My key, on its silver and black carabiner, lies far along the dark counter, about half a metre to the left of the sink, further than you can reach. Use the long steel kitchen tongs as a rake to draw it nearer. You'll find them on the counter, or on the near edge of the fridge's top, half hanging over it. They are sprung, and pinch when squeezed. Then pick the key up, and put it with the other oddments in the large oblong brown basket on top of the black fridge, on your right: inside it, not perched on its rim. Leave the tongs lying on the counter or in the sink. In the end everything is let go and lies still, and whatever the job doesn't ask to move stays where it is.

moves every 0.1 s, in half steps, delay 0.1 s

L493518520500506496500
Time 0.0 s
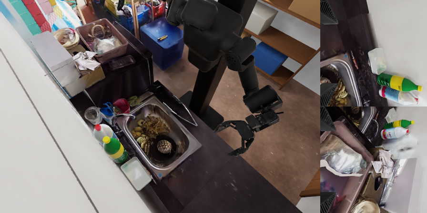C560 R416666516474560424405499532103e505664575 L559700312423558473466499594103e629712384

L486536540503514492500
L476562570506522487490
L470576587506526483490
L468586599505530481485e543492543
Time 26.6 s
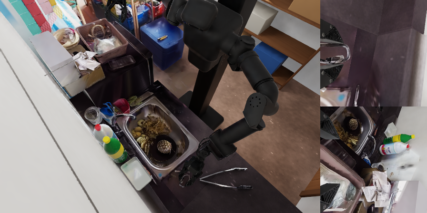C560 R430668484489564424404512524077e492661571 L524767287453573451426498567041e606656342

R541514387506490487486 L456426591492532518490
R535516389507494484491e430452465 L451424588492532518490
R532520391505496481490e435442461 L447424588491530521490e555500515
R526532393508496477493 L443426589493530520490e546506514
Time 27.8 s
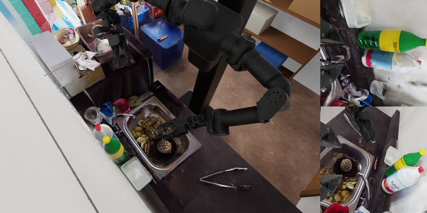C560 R447687414526566430422557524051e453644533 L486727344408538493489492599041e612652343

R523548390501506470500 L421444587497530519490
R521550390500506468500 L421444587497530520490
R519546396498508468495 L426446583499528520490e439512494
R519546402497508471495 L429450582500528517490e441514498
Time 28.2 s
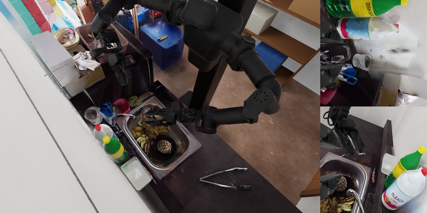C560 R451694391537558427438574527048e447646515 L470715362404525513512494599041e600652341

R515536425496506480500 L445460561499520513490
R513530445499506486500 L458470545500514511490
R504514473499504492500 L479484523500508506490
R503506492 L494494507
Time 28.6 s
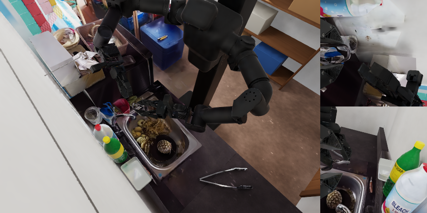C560 R454700379540552424448581527044e446649505 L461709372404518524523495597041e592654341

hold
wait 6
R506508489
R512518476
R519524471
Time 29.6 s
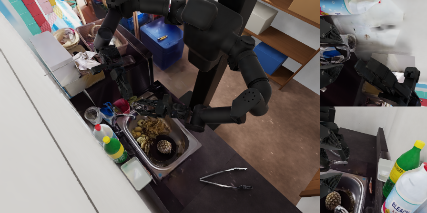C560 R455701376540551424448581527044e446650503 L461709372404517524523495597041e592654341

R519526471
R517524472
R516522474
R509514486500500500460
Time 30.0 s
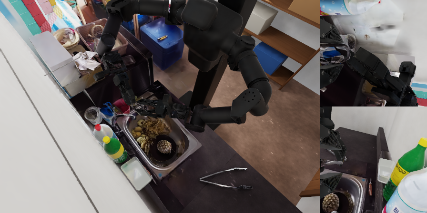C560 R458705370540551424448581527044e446652499 L461709372404517524523495597041e592654341

R503506497500500500460
R500502500500500500467
R502502499500500500486
R502500499500498500492
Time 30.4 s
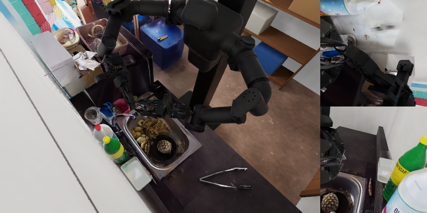C560 R458706370540552424448581528009e446653497 L461708372404517524523495597041e592654341

R502500499500498500492
R502500499500500500492
hold
hold
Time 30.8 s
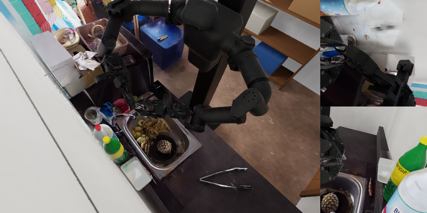C560 R458706370540552424448581528009e446653497 L461708372404517524523495597041e592654341

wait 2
L500502500500500500514
L500502500500500500514
L498502501500500500512
L498500501500500500505
